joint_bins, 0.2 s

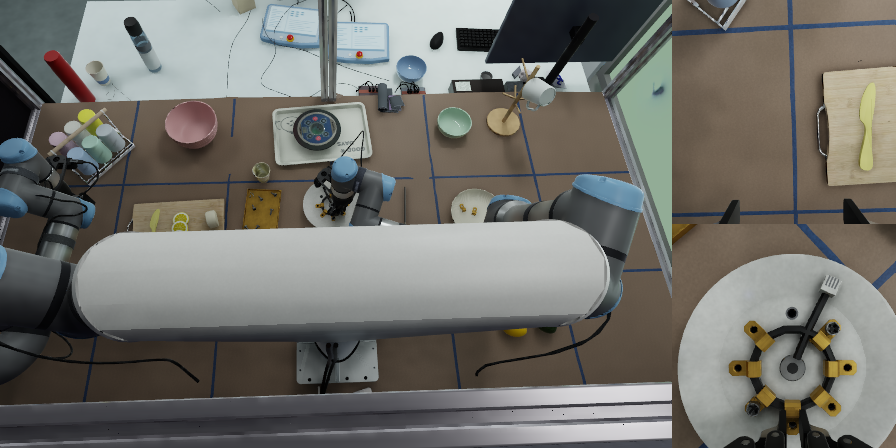R joints 29 -43 83 -89 109 22, 444 -36 57, 0 0 -100, 73 -69 0, 14. L joints -87 -80 -104 -80 -135 4, 390 809 215, -13 2 -99, -4 -100 -2, 88. Camera -165 23 1438, 37 -2 -93, -4 -100 1

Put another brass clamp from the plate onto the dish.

128 128 128 128 128 128 1 128 128 128 128 128 128 255
